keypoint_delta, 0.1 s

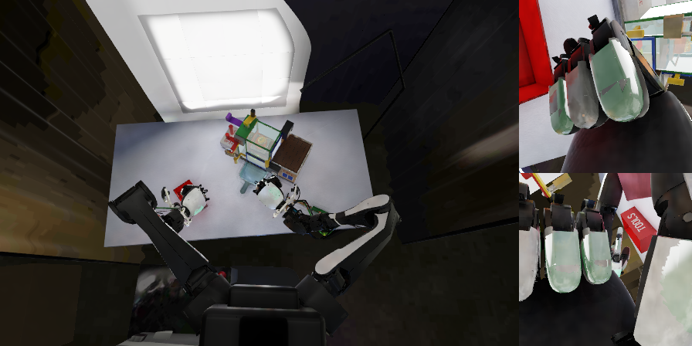R 42 1089 354, -40 87 29, 77 49 -41, 31, tips 45 104 74, 49 48 79, 24 79 11, 36 79 -5, 51 78 -21. L -298 1095 310, -26 90 34, 79 -1 61, 90, tips 15 -133 69, 17 -17 74, 16 -78 7, 32 -76 -5, 50 -74 -17. Camera 1191, 0 94 35, 100 -1 0

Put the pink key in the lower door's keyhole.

R502501503525515489478484514t500500500 L501503499503501501492498495t500500500i500500500l500500500
